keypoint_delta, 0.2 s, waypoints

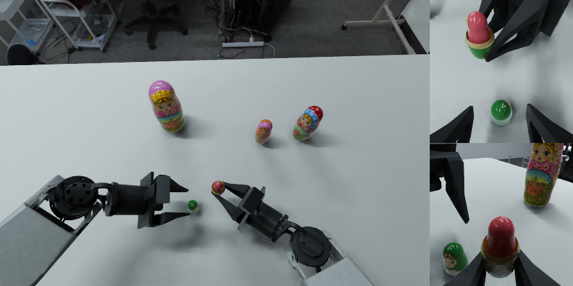R -5 491 119, -81 15 57, 57 -2 82, 26. L -87 489 91, 79 61 7, 9 0 -100, 51. Camera 559, -3 90 44, 100 3 0

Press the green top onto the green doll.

R499498500505499508493499492 L496501499501499507502498498
